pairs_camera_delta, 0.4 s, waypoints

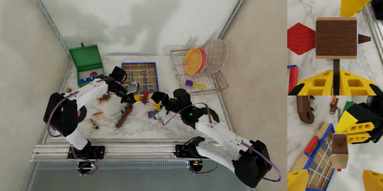R 55 31 753, -77 -19 61, -38 -62 -69, 64. L -33 26 788, 78 45 43, -11 78 -61, 7. Camera 854, 2 -51 -86

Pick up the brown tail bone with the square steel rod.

R: position x=-39 y=-13 z=+24 rotation rx=+1.3 ry=+0.0 rz=+0.7 grip=-1 | L: position x=-1 y=+1 z=+0 rotation rx=-0.5 ry=-0.2 rz=+0.1 grip=-7
